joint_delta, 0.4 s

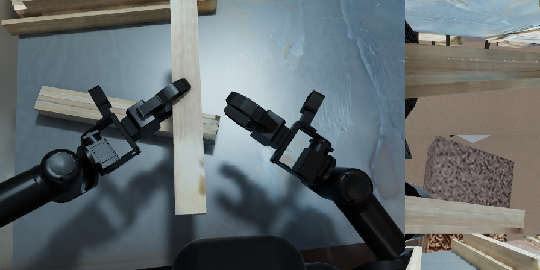R joints 7 -36 13 -129 -120 18 -8, 430 -48 258, 66 75 6, 12 -3 -99, 94. L joints 103 117 75 -119 157 -2 -21, 466 24 240, 50 -86 0, 0 0 100, 54. Camera 145 28 1012, 26 -3 -96, -12 -99 0

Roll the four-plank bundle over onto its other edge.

R493492528505444485467500 L500500500500500500500459
